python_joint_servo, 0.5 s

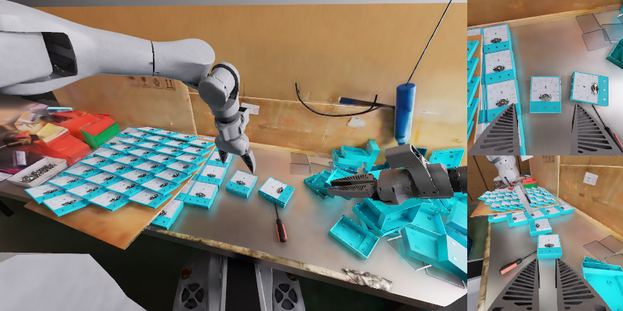R joints -123 -57 40 -119 36 -31 58, 179 -283 161, 48 65 -58, 80 -60 0, 31. L joints -15 32 106 -95 -146 43 52, 305 9 144, 31 -14 -94, -44 -90 -1, 106. Base. Camera -234 26 578, 81 0 -59, 0 -100 0
right.servo_j([-2.146, -0.991, 0.692, -2.076, 0.624, -0.538, 1.018])
right.gripper.move(0.031)
left.servo_j([-0.269, 0.551, 1.845, -1.664, -2.550, 0.755, 0.907])
left.gripper.move(0.106)
base.move(0.000, 0.000, 0.000)

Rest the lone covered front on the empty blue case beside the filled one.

right.gripper.move(0.032)
left.servo_j([-0.283, 0.545, 1.855, -1.666, -2.556, 0.747, 0.899])
left.gripper.move(0.108)
